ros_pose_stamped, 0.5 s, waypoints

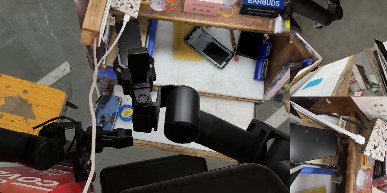R 425 22 188, 85 2 -52, -2 -100 -7, 70. L 211 69 118, -11 -99 -9, 43 3 -90, 53. Camera 152 31 864, 23 -4 -97, -16 -99 0
right_pose: {position: {x: 0.4248, y: 0.0222, z: 0.1877}, orientation: {x: -0.873, y: 0.027, z: -0.487, w: 0.026}}
right_gripper: {position: 0.0700}
left_pose: {position: {x: 0.2109, y: 0.0695, z: 0.1184}, orientation: {x: 0.201, y: 0.709, z: -0.667, w: 0.108}}
left_gripper: {position: 0.0525}

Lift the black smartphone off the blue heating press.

right_pose: {position: {x: 0.2728, y: -0.0701, z: 0.1653}, orientation: {x: -0.800, y: -0.125, z: -0.584, w: 0.056}}
right_gripper: {position: 0.0501}
left_pose: {position: {x: 0.2108, y: 0.0693, z: 0.1184}, orientation: {x: 0.201, y: 0.709, z: -0.667, w: 0.109}}
left_gripper: {position: 0.0538}
